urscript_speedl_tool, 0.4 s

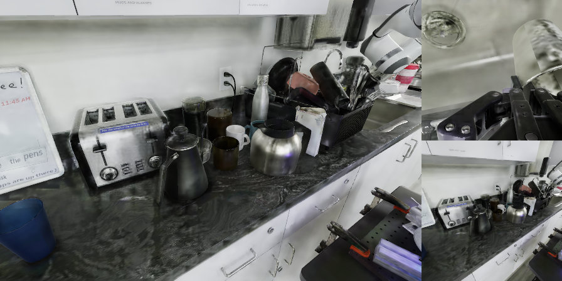R 711 367 1054, -31 83 47, -92 -14 -37, 9. Camera 583, -1 50 87, 100 3 0

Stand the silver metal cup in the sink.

speedl(in_tool([0.040, -0.028, 0.104, -0.10, 0.02, -0.19]), a=5)
rq_move(254)
